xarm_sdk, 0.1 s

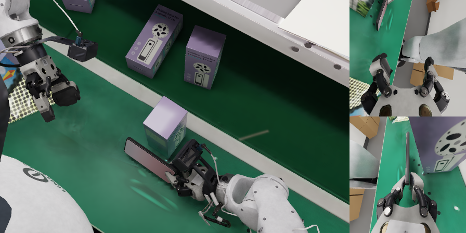R 283 -99 68, -14 86 -49, 93 -5 -36, 9. L 250 146 233, -43 -74 -52, -58 -22 78, 90. Camera 162 -191 963, 27 17 -95, 53 -85 0
right.set_servo_cartesian([282.9, -98.6, 68.3, -143.3, -52.8, 56.4])
right.set_gripper_position(64)
left.set_servo_cartesian([250.2, 145.8, 232.5, 123.8, -19.4, -42.6])
left.set_gripper_position(635)

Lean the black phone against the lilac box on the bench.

right.set_servo_cartesian([292.9, -98.6, 60.0, -143.3, -52.7, 56.4])
right.set_gripper_position(0)
left.set_servo_cartesian([250.3, 145.8, 232.6, 123.8, -19.3, -42.6])
